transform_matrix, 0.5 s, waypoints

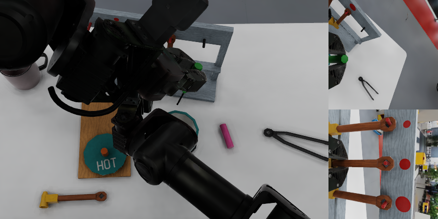R 625 18 109, 92 -14 -36, -14 -99 3, 12. L 452 -74 345, 39 -56 -73, -83 -56 -1, 15. Camera 147 2 865, 41 -4 -91, -2 -100 3
right matrix: 0.365 -0.139 0.921 0.625 -0.018 -0.990 -0.142 0.018 0.931 0.035 -0.363 0.109; gripper: 0.012
left matrix: 0.409 -0.827 0.387 0.452 -0.607 -0.563 -0.561 -0.074 0.681 -0.005 -0.732 0.345; gripper: 0.015

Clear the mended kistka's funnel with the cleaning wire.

right matrix: 0.074 0.121 0.990 0.542 0.442 -0.893 0.077 0.020 0.894 0.432 -0.120 0.133; gripper: 0.000
left matrix: 0.409 -0.826 0.387 0.452 -0.607 -0.563 -0.561 -0.074 0.682 -0.006 -0.732 0.345; gripper: 0.000
